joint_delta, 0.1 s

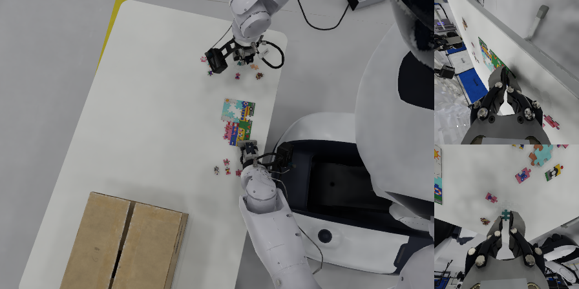R joints -13 -32 -7 -94 -18 12 54, 310 -306 36, -2 1 -100, 52 -85 -2, 12. L joints 46 -58 -13 -85 162 -11 11, 260 -44 11, 19 -74 -64, -15 62 -77, 0. Camera 310 204 968, 4 -23 -97, -99 -16 0

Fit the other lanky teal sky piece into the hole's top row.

R477429529493554657506497 L502501501503500496499500
